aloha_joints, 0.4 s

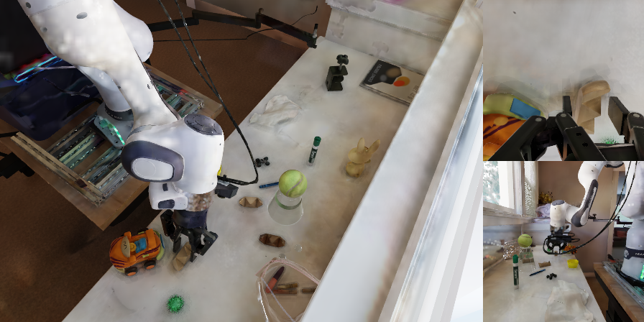R joints -60 11 33 -145 -70 152 120, 416 -231 22, 4 -41 -91, 99 11 0, 44. Camera 665 -355 745, -33 47 -82, 82 57 0
[-1.043, 0.193, 0.576, -2.534, -1.222, 2.656, 2.099, 0.50]

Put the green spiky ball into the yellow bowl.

[-1.070, 0.010, 0.634, -2.553, -0.679, 2.648, 1.647, 0.50]
